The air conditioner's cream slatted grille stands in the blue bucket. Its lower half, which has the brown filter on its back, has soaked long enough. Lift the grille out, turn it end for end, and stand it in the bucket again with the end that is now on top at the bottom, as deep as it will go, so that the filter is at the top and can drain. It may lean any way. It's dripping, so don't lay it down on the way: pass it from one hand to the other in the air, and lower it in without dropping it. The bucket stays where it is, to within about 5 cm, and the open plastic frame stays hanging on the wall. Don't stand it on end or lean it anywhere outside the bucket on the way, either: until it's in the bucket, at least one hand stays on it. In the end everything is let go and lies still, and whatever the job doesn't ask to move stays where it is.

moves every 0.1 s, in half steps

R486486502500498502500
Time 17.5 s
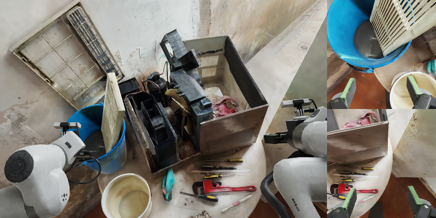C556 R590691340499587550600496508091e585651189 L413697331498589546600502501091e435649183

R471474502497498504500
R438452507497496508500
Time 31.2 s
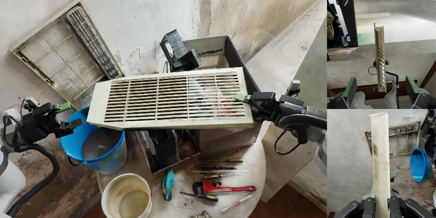C556 R546647350412500547500600501021e592640201 L423652349592496538496400500082e392641208

L565496524500500502487
L594498534
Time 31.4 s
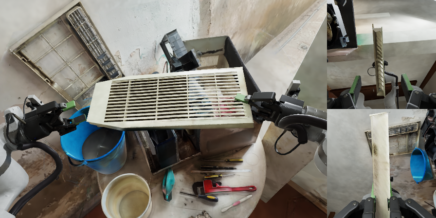C556 R546647350412500547500600501021e592640201 L425651350592496538495400500075e392641209

L592502532
L579506526
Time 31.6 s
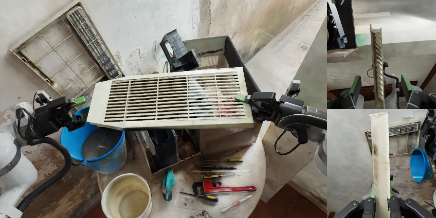C556 R546647350412500547500600501021e592640201 L433650353593496537496400500075e392639210

L552508518
L535506509
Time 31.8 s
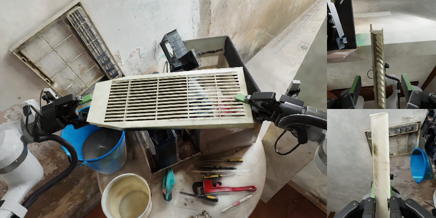C556 R546647350412500547500600501021e592640201 L438651355593497537497400500075e393638212

L520504503
L512504498
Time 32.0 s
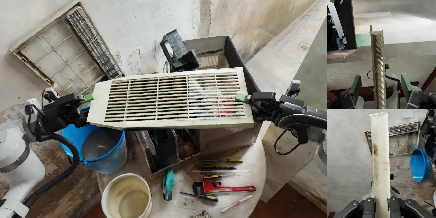C556 R546647350412500547500600501021e592640201 L439651355593497537497400500075e393638213

L510504498
L508504497
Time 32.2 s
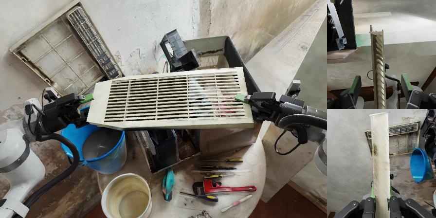C556 R546647350412500547500600501021e592640201 L439651356593497537497400500075e393638213

L509504495
L509504495
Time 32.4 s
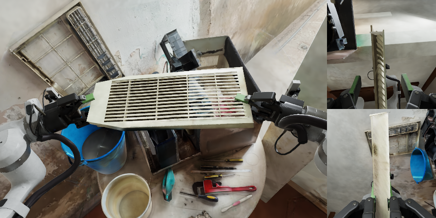C556 R546647350412500547500600501021e592640201 L440651356593497538497400500075e393638213

L505502495
L501500494
